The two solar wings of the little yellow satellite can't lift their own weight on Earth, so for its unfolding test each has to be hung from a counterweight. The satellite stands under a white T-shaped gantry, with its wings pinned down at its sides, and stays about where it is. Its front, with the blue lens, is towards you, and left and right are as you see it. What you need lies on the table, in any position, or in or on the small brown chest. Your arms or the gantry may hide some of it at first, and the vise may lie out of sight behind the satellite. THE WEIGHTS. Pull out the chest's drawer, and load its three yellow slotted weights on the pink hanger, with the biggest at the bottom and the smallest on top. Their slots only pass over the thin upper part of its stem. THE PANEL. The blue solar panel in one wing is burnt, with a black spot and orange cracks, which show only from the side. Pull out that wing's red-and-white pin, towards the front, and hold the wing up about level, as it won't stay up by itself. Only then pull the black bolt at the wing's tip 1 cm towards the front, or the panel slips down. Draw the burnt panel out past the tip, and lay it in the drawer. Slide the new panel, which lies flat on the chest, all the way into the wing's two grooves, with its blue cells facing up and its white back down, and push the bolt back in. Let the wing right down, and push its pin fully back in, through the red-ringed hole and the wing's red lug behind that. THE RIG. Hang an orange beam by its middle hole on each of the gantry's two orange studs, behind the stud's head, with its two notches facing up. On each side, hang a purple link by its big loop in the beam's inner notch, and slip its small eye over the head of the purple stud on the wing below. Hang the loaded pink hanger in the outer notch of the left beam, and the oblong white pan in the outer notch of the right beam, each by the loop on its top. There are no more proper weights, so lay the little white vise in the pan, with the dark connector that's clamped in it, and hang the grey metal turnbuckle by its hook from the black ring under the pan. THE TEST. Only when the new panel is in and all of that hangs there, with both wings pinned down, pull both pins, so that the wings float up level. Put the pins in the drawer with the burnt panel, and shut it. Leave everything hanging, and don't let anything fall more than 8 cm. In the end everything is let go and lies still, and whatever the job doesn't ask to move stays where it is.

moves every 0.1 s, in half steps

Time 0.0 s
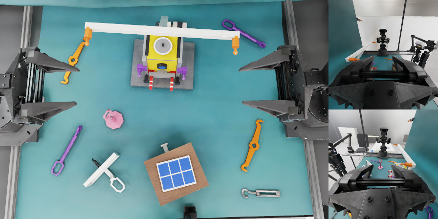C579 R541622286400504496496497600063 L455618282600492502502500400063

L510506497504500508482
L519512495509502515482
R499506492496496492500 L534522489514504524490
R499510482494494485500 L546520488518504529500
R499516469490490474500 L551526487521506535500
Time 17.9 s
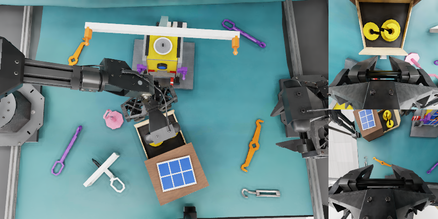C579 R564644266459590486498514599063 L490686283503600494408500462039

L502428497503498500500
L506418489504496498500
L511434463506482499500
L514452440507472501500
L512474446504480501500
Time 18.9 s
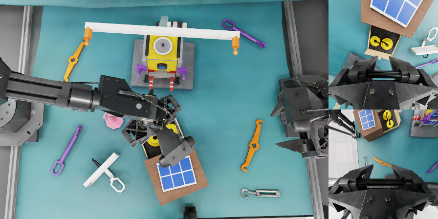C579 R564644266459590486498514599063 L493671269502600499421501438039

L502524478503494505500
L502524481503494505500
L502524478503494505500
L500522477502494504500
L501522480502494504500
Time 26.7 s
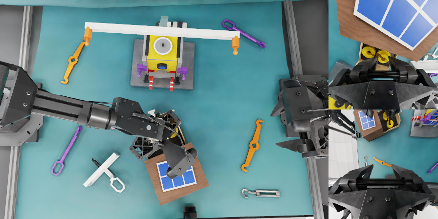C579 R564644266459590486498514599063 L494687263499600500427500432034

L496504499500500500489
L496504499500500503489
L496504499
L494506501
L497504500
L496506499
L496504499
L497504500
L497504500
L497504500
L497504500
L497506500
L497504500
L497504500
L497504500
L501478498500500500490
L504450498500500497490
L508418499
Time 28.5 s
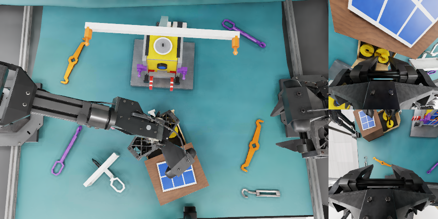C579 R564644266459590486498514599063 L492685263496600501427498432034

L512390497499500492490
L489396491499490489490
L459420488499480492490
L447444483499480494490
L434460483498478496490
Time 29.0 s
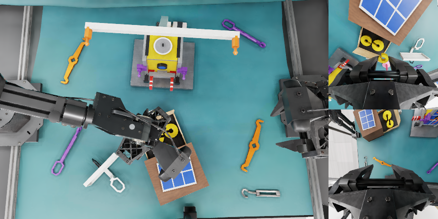C579 R564644266459590486498514599063 L485672261497600501434499425034

L427466486498474496490
L423468487499472494490
L446476490501482496490
L444480494501482496490
L431484496500476497490
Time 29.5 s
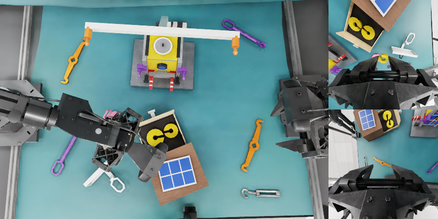C579 R564644266459590486498514599063 L472669258496600501447499415034

L423482497499472494490
L448486497499482494490
L446494503500480497490
L436500510501472498490
L437498511501472498490
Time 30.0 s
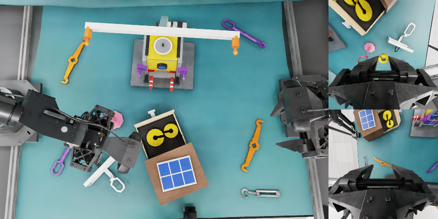C579 R564644266459590486498514599063 L456668259497600500467499405034

L443506524500468497490
L446516536500460497490
L453526549501456498490
L462532557501454498490
L470536560501452498490
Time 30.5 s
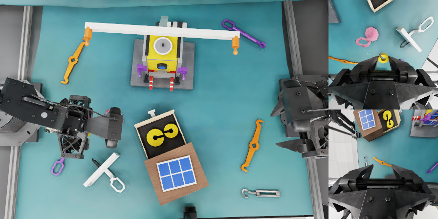C579 R564644266459590486498514599063 L446672266497600500494499400034

L474538561501452498490
L476538560501454498490
L478538559501454498490
L477538558502454501490
L476538555502454501490
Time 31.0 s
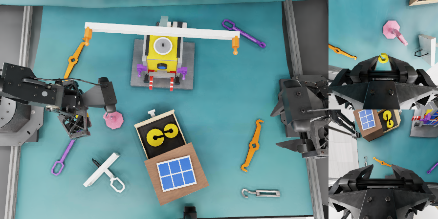C579 R564644266459590486498514599063 L441681279497600499532500405034

L483526538502470501490
L487532523502482501490
L489540517502488501490
L488544516502488501490
L492530514502490501490
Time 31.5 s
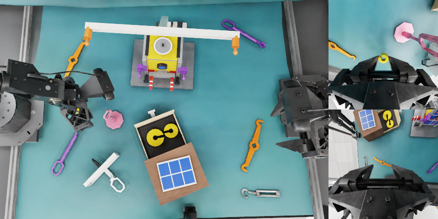C579 R564644266459590486498514599063 L439687283498600499544500410034

L495526509
L495526506
L492526507
L493524505
L493518505
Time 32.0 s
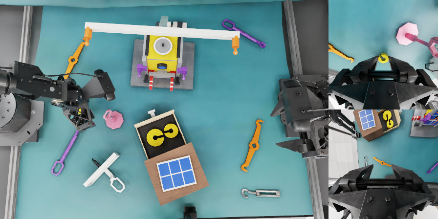C579 R564644266459590486498514599063 L439691283498600499545500411034

L492520507
L493522505
L493520505
L493514505
L492510507
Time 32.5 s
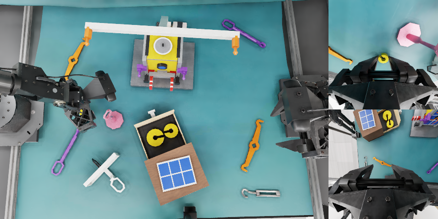C579 R564644266459590486498514599063 L439693283498600499545500411034

L492508504
L491508505
L491508505
L491508505
L492508507
L492508507
L491508505
L492508504500498503514
L492508504500498503512
L498480499500500503509
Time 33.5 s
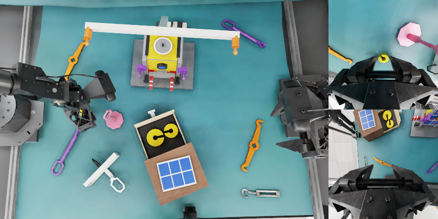C579 R564644266459590486498514599063 L439693283497600499546500411044

L500500500500500500500
L500500500500500500500
hold
hold
hold
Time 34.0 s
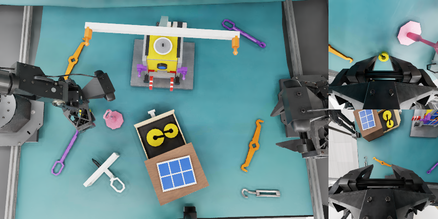C579 R564644266459590486498514599063 L438693283497600499546500411045

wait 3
L504474495
L507448488500502500500
L525424456496498499500
L536416426493492499500
L545428421490482503500
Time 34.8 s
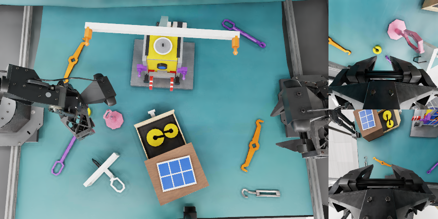C579 R564644266459590486498514599063 L441681275494600496549499413045

L551440426490476503500
L545458444490474503500
L549464447490472503500
L558464446490468503500
L548472459493474502500
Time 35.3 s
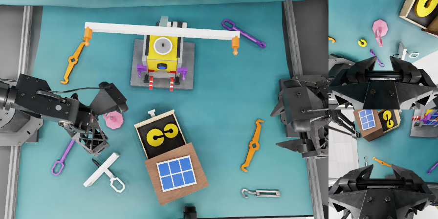C579 R564644266459590486498514599063 L451673263492599488567496426045

L553474463493472502500
L563472463496468502500
L552478470496476502500
L559482478497474500500
L572484486497468500500
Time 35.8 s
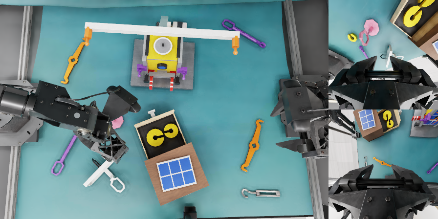C579 R564644266459590486498514599063 L460670257492598484580497440045

L564486490498472499500
L568492501501472498500
L578496511504470498500
L576498517504472498500
L578500524504470498500
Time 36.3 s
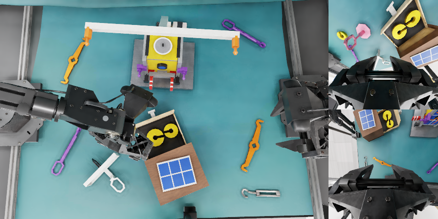C579 R564644266459590486498514599063 L476670256495599485592499460045

L581502526504468498500
L577502528505470497500
L579504532504470495500
L578506531504472495500
L564500528504478495500
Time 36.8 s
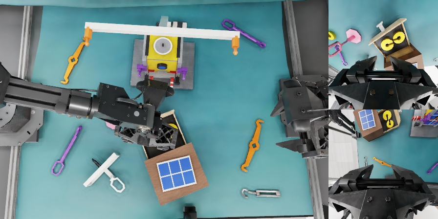C579 R564644266459590486498514599063 L491674261497599487598500481045

L538514520502486497500
L521522512501492496500
L514524508501496496500
L508514509
L502514507
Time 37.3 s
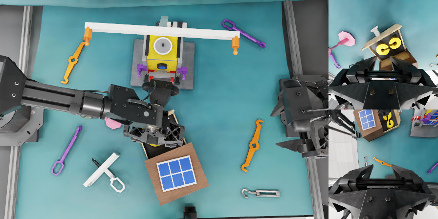C579 R564644266459590486498514599063 L495679262499599488599499485045

L501514508
L499516507
L499514507
L498512506
L498512506
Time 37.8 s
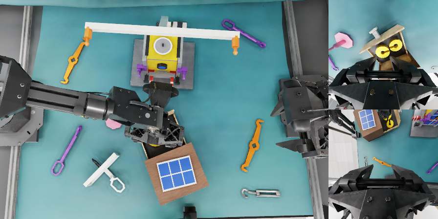C579 R564644266459590486498514599063 L495683262499599489599499485045

L498512506
L499506507
L498500506
L499496507
L501494506
L498496506
L498496506
L499496507
L501494506
L499494504
L501492506
L501492506
L501494506
L501494506
L501492506
L499492507
L501494506
L501494506
L501494506
L501492506
L501494506
L501492506
L501494506
L501494506
L499494504
L499494504
L501494506
L501494506
L501494506
L500494503
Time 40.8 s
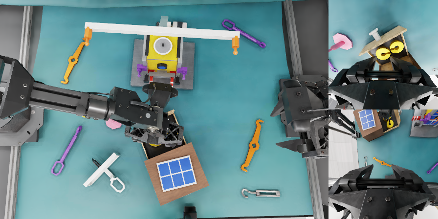C579 R564644266459590486498514599063 L495685263499599489599500486045

L500494503
L500498503500500500518
L498506503499500502518
L498510503499498502510
L496516505
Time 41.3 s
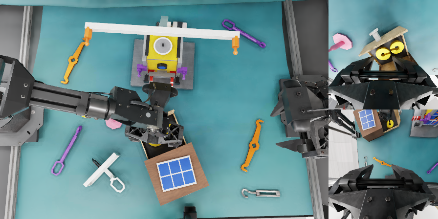C579 R564644266459590486498514599063 L495685263499599488599500486062

L496516505500500503500
L496516505
L498516503
L498518506499500502500
L498518506
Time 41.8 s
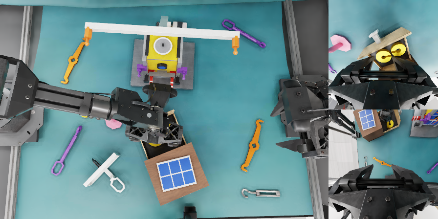C579 R564644266459590486498514599063 L494688263498599488599501487062

L498514506
L500500500
L500500500500500500500
hold
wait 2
L503500500500500500478
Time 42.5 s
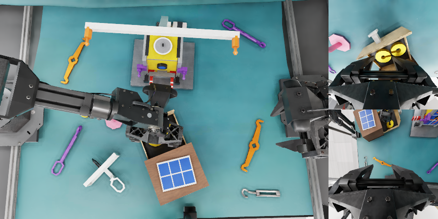C579 R564644266459590486498514599063 L495689263498599487599500487062

L500502500500500500478
L502500501500500500487
L502498501500500500489
L502498501500500500489
L502500501500500500489
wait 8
L504472501500500497490
L506444499499500494490
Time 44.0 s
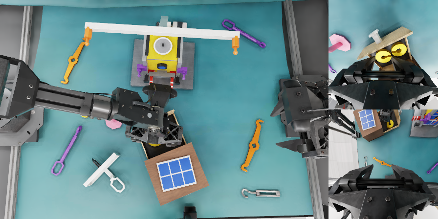C579 R564644266459590486498514599063 L494688263497599487599502487052

L508412499499500494490
L512388502499500492490
L482400493501502493490
L454422487501504496490
L435440479500506497490
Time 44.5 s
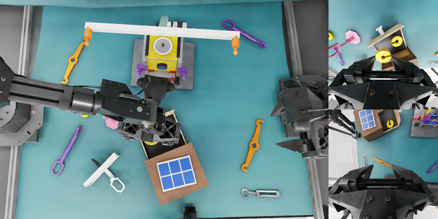C579 R564644266459590486498514599063 L491673263498599487599500485052

L422456476500506500490
L415460476500508500490
L412466482500508500490
L436474487
L435478492
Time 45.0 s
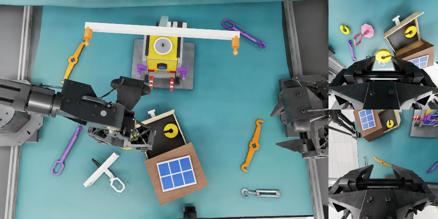C579 R564644266459590486498514599063 L476666260497599488598500480052

L425480494500504500490
L414478493
L435484495
L435490505499498502490
L427494518500496503490
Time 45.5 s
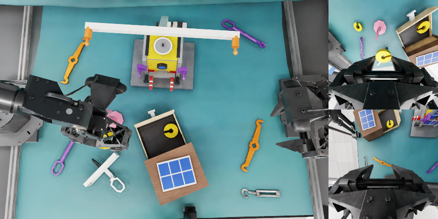C579 R564644266459590486498514599063 L461663260497599487598500478052

L418494526499492502490
L439496523500492503490
L447506535500484503490
L445514546500476503490
L442516556500472503490
